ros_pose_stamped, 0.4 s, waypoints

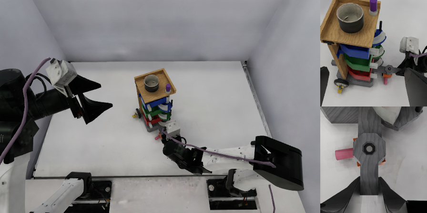R 204 -36 56, 81 33 -48, 38 -92 0, 16. L 193 163 431, 53 -84 -16, -85 -53 -1, 78. Camera -109 9 852, 53 -2 -85, -2 -100 1
right_pose: {position: {x: 0.2037, y: -0.0365, z: 0.0565}, orientation: {x: -0.845, y: -0.169, z: -0.498, w: 0.098}}
right_gripper: {position: 0.0159}
left_pose: {position: {x: 0.1933, y: 0.1631, z: 0.4313}, orientation: {x: 0.665, y: -0.373, z: 0.569, w: 0.310}}
left_gripper: {position: 0.0781}

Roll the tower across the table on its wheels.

right_pose: {position: {x: 0.1813, y: -0.0510, z: 0.0526}, orientation: {x: -0.848, y: -0.176, z: -0.493, w: 0.087}}
right_gripper: {position: 0.0000}
left_pose: {position: {x: 0.1933, y: 0.1630, z: 0.4313}, orientation: {x: 0.665, y: -0.372, z: 0.570, w: 0.309}}
left_gripper: {position: 0.0776}
